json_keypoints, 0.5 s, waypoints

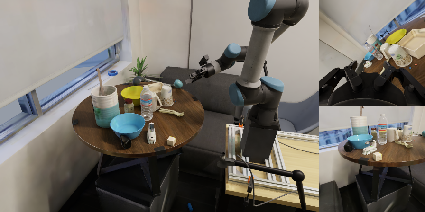R 421 -51 188, 75 62 -21, 32 -63 -71, 85. Camera 313 1155 733, 19 -84 -51, -97 -22 0
{"arm": {"points": [330.6, -125.6, 213.5, 404.4, -18.0, 225.0, 437.7, -84.1, 150.6]}}

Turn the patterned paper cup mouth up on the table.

{"arm": {"points": [343.3, -101.8, 116.3, 444.5, -21.8, 138.6, 472.9, -117.7, 106.9]}}
